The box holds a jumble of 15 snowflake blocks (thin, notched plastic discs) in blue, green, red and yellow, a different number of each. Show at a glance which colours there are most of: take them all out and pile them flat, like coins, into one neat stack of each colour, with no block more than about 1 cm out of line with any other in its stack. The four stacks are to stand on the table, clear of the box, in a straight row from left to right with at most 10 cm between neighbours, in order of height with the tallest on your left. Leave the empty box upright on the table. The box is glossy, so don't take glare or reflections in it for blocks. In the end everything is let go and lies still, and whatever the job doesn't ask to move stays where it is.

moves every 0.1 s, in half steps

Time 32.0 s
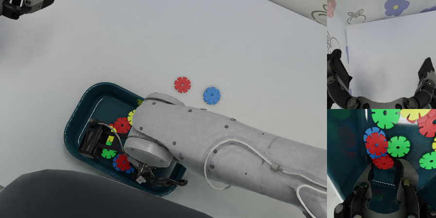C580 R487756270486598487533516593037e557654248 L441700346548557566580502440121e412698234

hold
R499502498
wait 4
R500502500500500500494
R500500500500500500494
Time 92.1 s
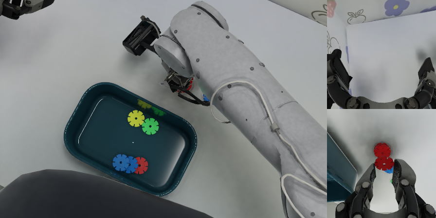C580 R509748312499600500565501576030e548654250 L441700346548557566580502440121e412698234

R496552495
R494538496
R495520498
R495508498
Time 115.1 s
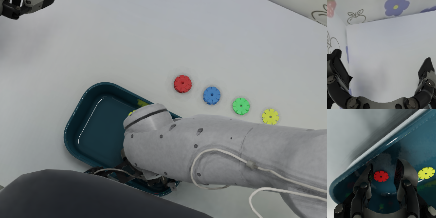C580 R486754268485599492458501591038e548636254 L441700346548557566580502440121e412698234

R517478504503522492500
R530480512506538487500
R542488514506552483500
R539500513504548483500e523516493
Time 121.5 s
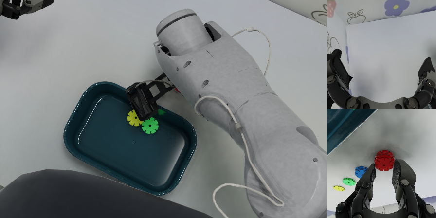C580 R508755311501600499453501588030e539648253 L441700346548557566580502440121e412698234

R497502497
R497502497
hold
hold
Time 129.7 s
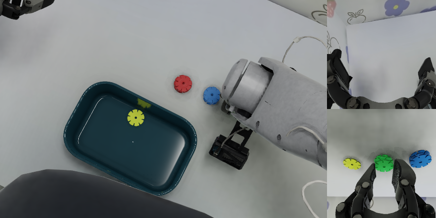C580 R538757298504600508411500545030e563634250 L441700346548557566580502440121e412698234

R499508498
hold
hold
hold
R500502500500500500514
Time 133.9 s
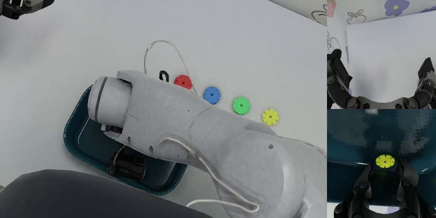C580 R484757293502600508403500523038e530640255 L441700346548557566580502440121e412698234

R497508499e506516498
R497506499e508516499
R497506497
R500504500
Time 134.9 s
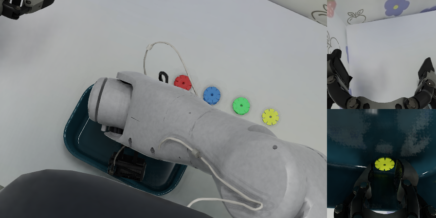C580 R484758293502600508403500522037e531643254 L441700346548557566580502440121e412698234

R500500500500500500494
R498500501500500500488
R497500499500500500488
R497500499500500500488
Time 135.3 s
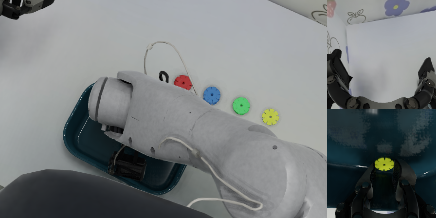C580 R484758293502600508403500523030e531642254 L441700346548557566580502440121e412698234

R497500499500500500494
R497500499500498500494
R495480493500498500494
R493462488500500500504
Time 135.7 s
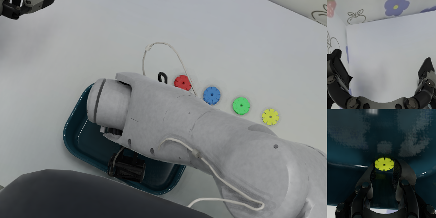C580 R483756292502600508402501522030e532640255 L441700346548557566580502440121e412698234

R491424482
R492398478
R489404483
R493422488
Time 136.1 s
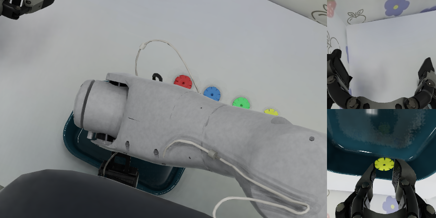C580 R481739287502600507403501522030e536630255 L441700346548557566580502440121e412698234

R498456494
R498484501e495476498
Re491486499
R503498503
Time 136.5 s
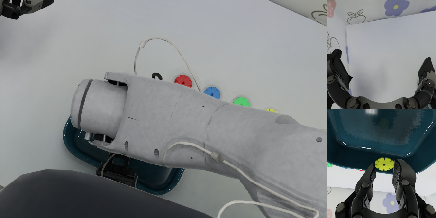C580 R481736287502600508403500523030e537625255 L441700346548557566580502440121e412698234

R501498502
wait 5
R520488501
R539476502500504500500
R590484513500522500500
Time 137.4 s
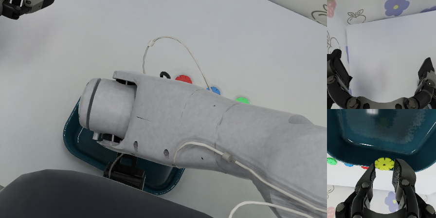C580 R484734286502600508403500523030e540623255 L441700346548557566580502440121e412698234

R628496516500534500500e571462484
R654510517500552500500e578468479
R662514520500562496500
R660520517499566498500
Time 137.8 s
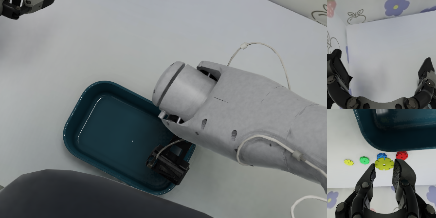C580 R515735290505600506419500559030e557618250 L441700346548557566580502440121e412698234

R655522514500568500500
R649530510498560501500e563508474
R643536510498550501500e549514477
R617550509499532498500
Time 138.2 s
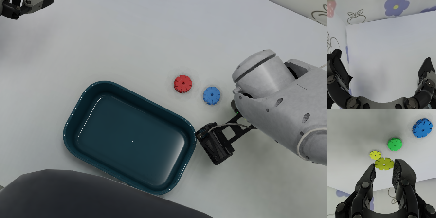C580 R543741293507600504447500585030e569621246 L441700346548557566580502440121e412698234

R590564507499520498500
R550572496498510501500
R528570496
R511554494
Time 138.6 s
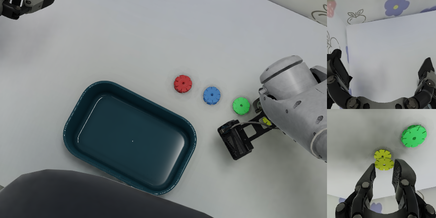C580 R553754294507600503452500588030e571630246 L441700346548557566580502440121e412698234

R505542496
R499522498
R499510498
R500502500
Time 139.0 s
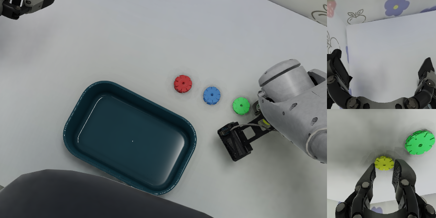C580 R553758294507600503452500588030e570634246 L441700346548557566580502440121e412698234

hold
hold
hold
R501502497500500500514
R501502497500500500507
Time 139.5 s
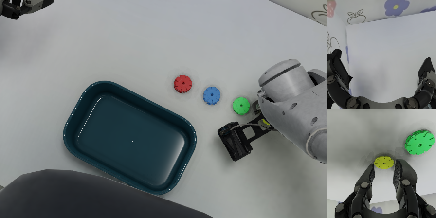C580 R553758294507600503452500588036e570634246 L441700346548557566580502440121e412698234

hold
hold
hold
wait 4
R500474500
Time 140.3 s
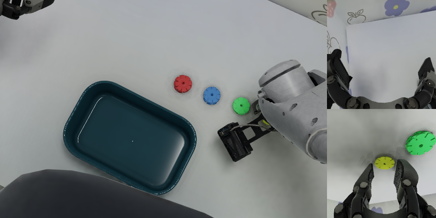C580 R553758293507600503452501588037e570632246 L441700346548557566580502440121e412698234

R500450500
R488414513500520504500
R474392523497540508500
R457400540499552513500
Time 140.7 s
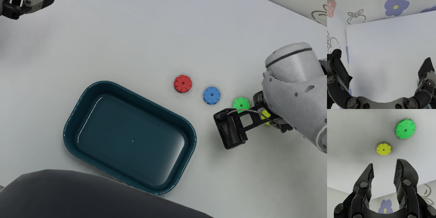C580 R549742294503600499471502596037e572624244 L441700346548557566580502440121e412698234

R447418546502560516500
R443432543502564516500
R440434546502564516500
R442434543506560515500
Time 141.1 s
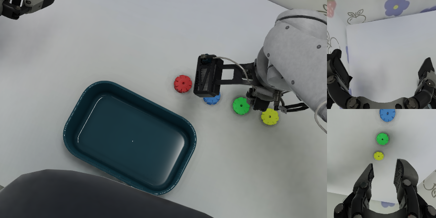C580 R539730301491600500514502599037e571618244 L441700346548557566580502440121e412698234

R445434542507556512500
R451436529504546511500
R459436526505536509500
R472446517505520507500e509484490
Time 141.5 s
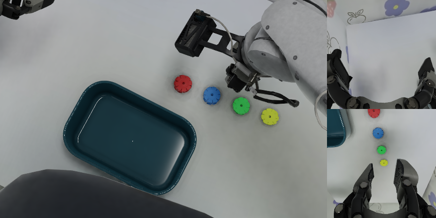C580 R529716308484598508550501587037e570613243 L441700346548557566580502440121e412698234

R485454510503510503500e513490489
R496476506
R495488504
R499496503
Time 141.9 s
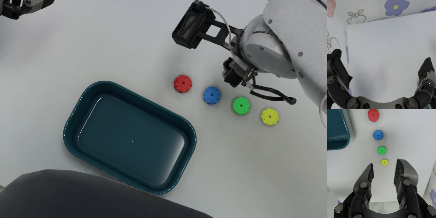C580 R528712309484598510553500585037e571612242 L441700346548557566580502440121e412698234

hold
R499496503
hold
hold
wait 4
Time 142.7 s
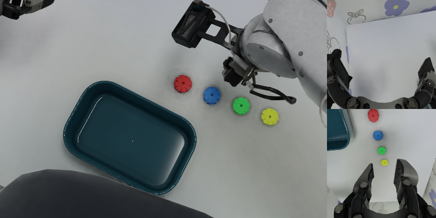C580 R528712309484598510553500585037e571612242 L441700346548557566580502440121e412698234

hold
hold
hold
hold
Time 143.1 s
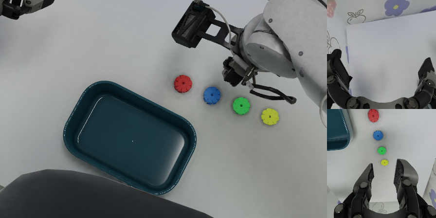C580 R528712309484598510553500585037e571612242 L441700346548557566580502440121e412698234

hold
hold
hold
hold
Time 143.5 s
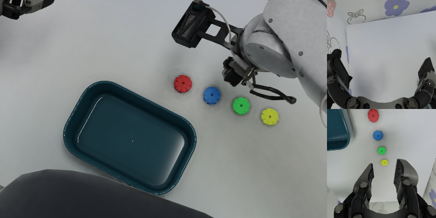C580 R528712309484598510553500585037e571612242 L441700346548557566580502440121e412698234

done
